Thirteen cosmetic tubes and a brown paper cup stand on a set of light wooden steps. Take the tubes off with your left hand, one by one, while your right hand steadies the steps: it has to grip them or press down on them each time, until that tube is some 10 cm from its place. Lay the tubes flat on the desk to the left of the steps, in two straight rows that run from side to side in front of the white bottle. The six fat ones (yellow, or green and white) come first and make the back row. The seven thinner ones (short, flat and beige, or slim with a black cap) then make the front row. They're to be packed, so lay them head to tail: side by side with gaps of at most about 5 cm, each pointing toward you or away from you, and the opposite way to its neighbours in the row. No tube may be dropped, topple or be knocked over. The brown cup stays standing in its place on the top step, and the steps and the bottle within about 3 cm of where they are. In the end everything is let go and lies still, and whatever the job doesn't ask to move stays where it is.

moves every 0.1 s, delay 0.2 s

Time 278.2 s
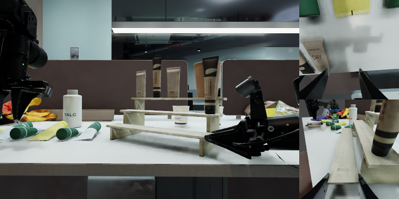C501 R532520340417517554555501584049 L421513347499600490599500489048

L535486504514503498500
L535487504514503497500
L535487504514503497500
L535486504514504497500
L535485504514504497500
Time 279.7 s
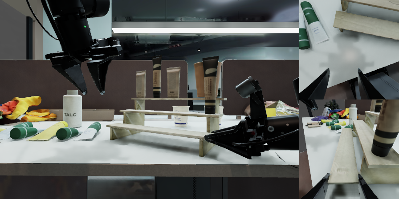C501 R532520340417517554555501584049 L471497345516589543594500465044

L537482504514503494500
L536481504514503493500
L537481504514503492500
L537481505514503492500
L537481505513503492500
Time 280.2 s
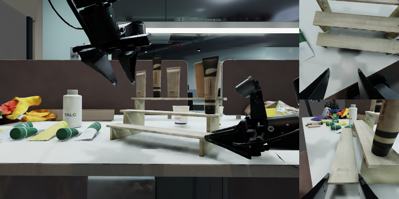C501 R532520340417517554555501584049 L488492344526578556590501457044

L537482504513503492500
L538481504513503492500
L538480504513503491500
L538481504513503491500
L538481504514504491500
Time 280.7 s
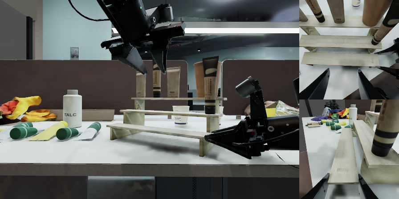C501 R532520340417517554555501584049 L505486344538565566587501450044

L526484504510502493500
L522486504509501493500
L523487504509501493500
L525488503509502493500
L517488503506502494500
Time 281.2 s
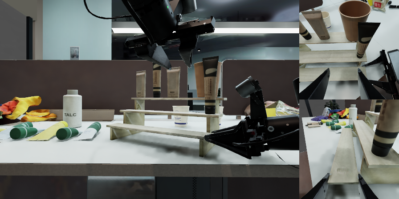C501 R532520340417517554555501584049 L518483344546553571584501445044

L514489504506501494500
L514491503506501494500
L515492502505501495500
L512493502504500496500
L510492503505500496500
